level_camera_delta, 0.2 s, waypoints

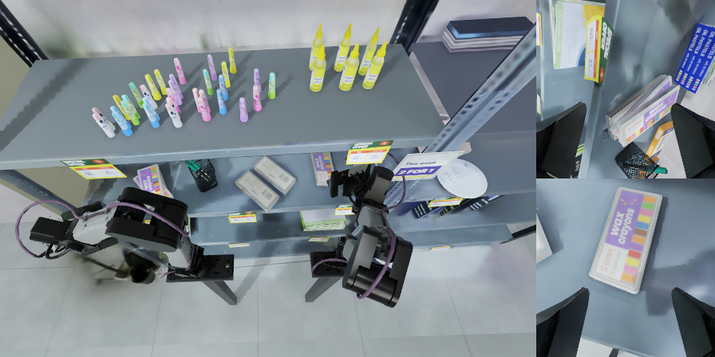R 253 794 487, -30 39 87, 94 1 33, 86. L -519 777 323, -43 74 52, -28 -66 70, 87. Camera 880, 0 85 52, 100 1 0

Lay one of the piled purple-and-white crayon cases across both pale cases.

R512497490500502501501 L498509509495520530500
